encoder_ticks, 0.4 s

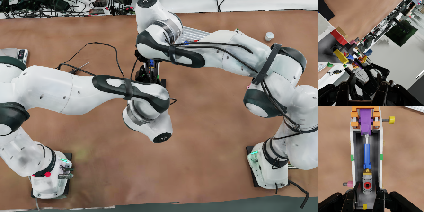R joints 78 26 -30 -85 14 106 51, 387 24 288, -2 -1 -100, -8 -100 1, 35. L joints -46 9 -39 -125 82 94 93, 320 44 340, 96 14 -25, 7 73 68, 49. Camera -271 20 1221, 43 -2 -90, -4 -100 0
2931,2348,1709,1080,2208,3258,2632,35,1522,2155,1607,623,2984,3121,3105,49

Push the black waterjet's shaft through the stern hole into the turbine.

2931,2347,1709,1080,2208,3258,2632,36,1574,2042,1628,543,2895,3207,3000,50
